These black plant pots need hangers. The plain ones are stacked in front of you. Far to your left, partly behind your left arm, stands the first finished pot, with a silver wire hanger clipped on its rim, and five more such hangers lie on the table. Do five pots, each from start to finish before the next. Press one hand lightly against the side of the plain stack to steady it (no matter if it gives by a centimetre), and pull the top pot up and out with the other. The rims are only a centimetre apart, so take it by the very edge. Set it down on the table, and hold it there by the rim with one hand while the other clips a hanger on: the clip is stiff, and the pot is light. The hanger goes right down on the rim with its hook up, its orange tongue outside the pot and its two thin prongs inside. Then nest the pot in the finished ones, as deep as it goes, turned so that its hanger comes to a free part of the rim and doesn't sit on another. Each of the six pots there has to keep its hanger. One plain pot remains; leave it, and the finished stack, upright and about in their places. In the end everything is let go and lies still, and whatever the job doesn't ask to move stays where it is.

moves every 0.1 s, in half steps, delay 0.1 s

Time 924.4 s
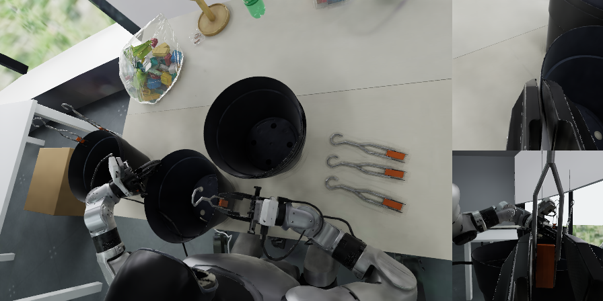C560 R430625262415452521523501597023e508648226 L380636292572539557567481429003e363628222

R487476494508502515490
R495486493505500507490
R499492490
R499490490
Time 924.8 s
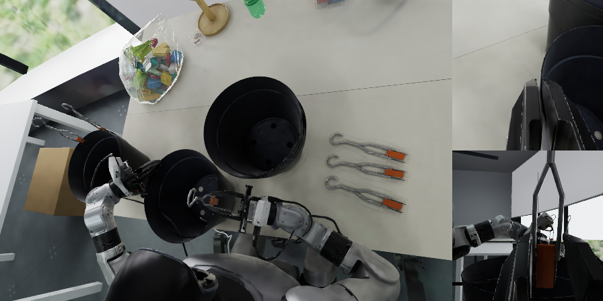C560 R428622263419445522526500597023e503652227 L380636292572539557567481429003e363628222

R499490490
R499490490
R501492490
R501494494
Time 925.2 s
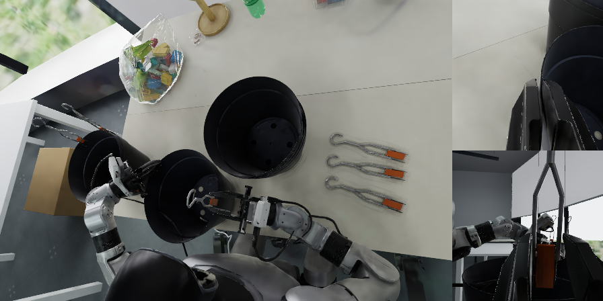C560 R427621262420445521526500597023e503652227 L380636292572539557567481429003e363628222

R501496496
hold
hold
R498508498501500494490
R494516499502500488490
